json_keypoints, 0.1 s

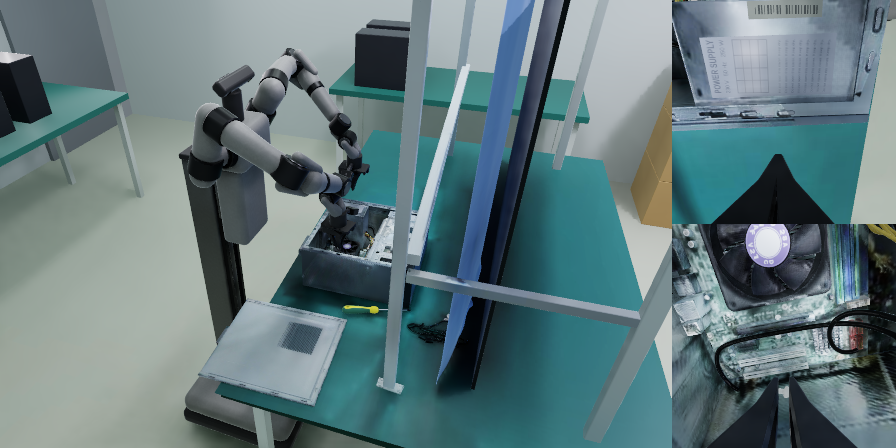R 300 61 140, 2 0 -100, 99 -16 2, 6. L 259 324 216, -2 0 -100, -100 -1 2, 0. Camera 774 -1207 1153, -29 77 -56, 93 36 0
{"right": {"points": [297.7, 60.9, 260.0, 287.1, 63.5, 139.8, 313.1, 59.4, 140.3]}, "left": {"points": [260.7, 324.8, 335.6, 248.9, 324.3, 215.7, 268.9, 324.4, 215.4]}}

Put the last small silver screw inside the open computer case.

{"right": {"points": [295.9, 61.0, 224.8, 287.5, 63.4, 104.6, 309.0, 60.0, 105.0]}, "left": {"points": [260.8, 324.9, 335.6, 249.0, 324.5, 215.8, 269.0, 324.6, 215.5]}}
